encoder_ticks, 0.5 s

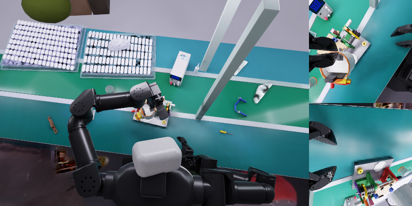R joints -3 -69 69 -140 0 42 -18, 257 -134 58, 61 38 -69, 79 -27 55, 58. L joints -92 28 -97 -103 -5 14 -84, 432 20 247, 3 2 -100, -44 90 1, 3. Camera 49 -5 1389, 34 2 -94, 5 -100 0
2012,1267,2833,455,2053,2528,1845,58,1000,2364,948,873,1985,2208,1087,3

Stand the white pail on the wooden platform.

2012,1267,2833,455,2053,2528,1845,58,963,2373,969,904,2016,2204,1080,0
